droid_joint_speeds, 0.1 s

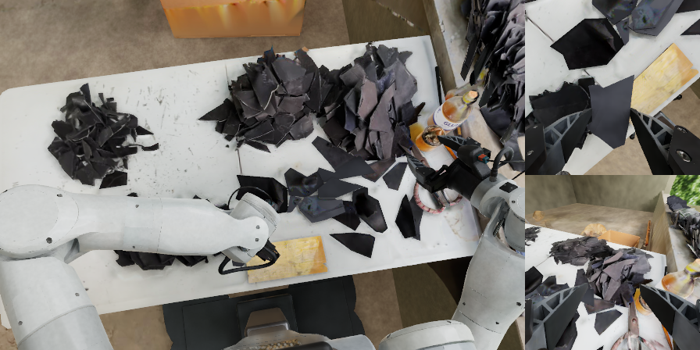R joints -108 -70 138 -115 -6 39 72, 357 -403 175, 76 30 -58, 36 -93 0, 80. L joints 4 -67 23 -119 -148 35 67, 235 10 85, 0 0 -100, -73 -68 0, 57. Camera 158 -10 987, 24 -4 -97, -16 -99 0

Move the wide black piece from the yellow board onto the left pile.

[0.00, 0.00, 0.00, 0.00, 0.00, 0.00, 0.00, 0.00, -0.12, 0.94, 0.11, -0.10, 0.65, 0.69, -0.52, 0.80]
